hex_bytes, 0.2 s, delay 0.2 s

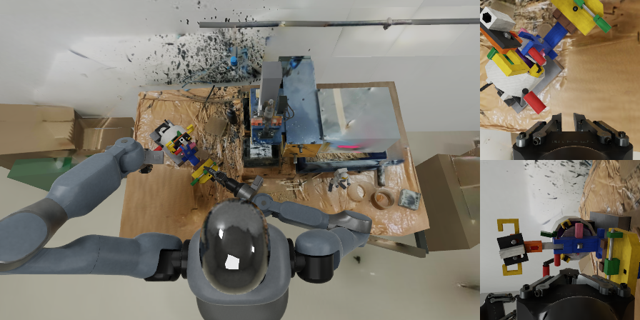R -161 1082 382, -81 13 58, 10 99 -7, 0. L -371 1024 381, -10 96 27, 1 27 -96, 18. Camera 1283, -1 93 36, 100 1 0

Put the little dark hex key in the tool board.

800800800800800800FFF79182385D7F084074ED2C
